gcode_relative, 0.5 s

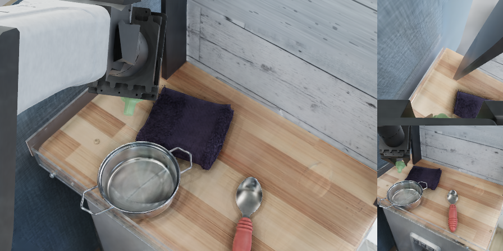R 312 167 51, 54 32 -78, 50 -87 -2, 29. Camera 9 -160 588, 46 36 -81, 62 -79 0

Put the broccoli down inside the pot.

G91 G1 X-0.3 Y0.3 Z-1.2 A0.0 B0.0 C0.0 S26.7
